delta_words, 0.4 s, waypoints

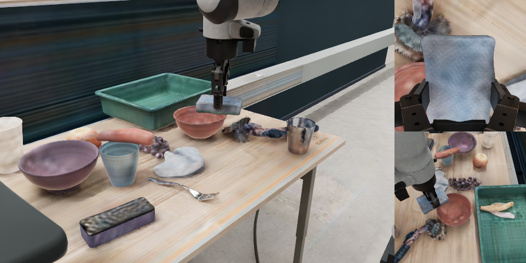R 57 283 864, 0 100 3, -20 3 -98, 58. Camera 409, 0 40 92, 100 0 0

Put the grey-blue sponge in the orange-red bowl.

R left 38 down 10 away 46 tipnear 2 cw 20 close 40
